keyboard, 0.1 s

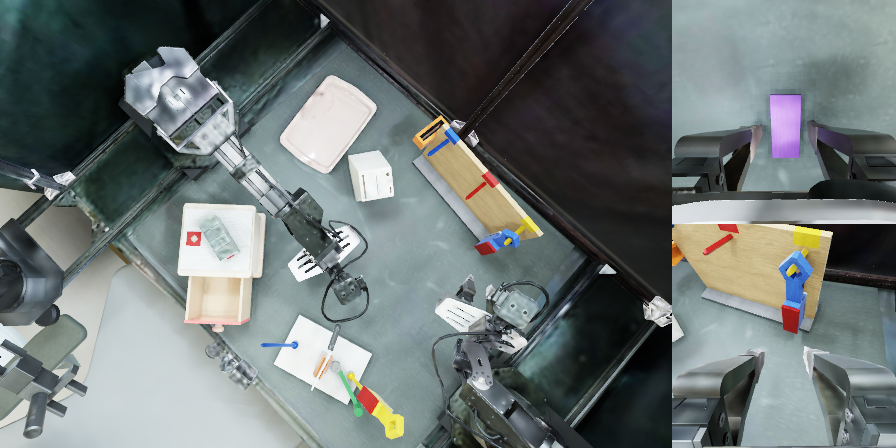R 275 721 -12, 33 65 68, 87 7 -49, 34. L -24 869 59, 2 100 -1, -84 1 -55, 41. Camera 885, 0 99 14, 100 0 0

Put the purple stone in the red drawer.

R> d3 f1 w4 e1 x1
